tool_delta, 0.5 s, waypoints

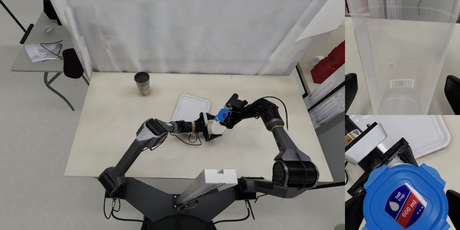R 271 779 394, -38 88 28, 61 1 79, 88. L 254 912 397, 98 17 10, 10 1 -99, 98. Camera 969, 1 89 46, 100 -1 0

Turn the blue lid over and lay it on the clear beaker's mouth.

R502501509500502500489 L498498502502499498501
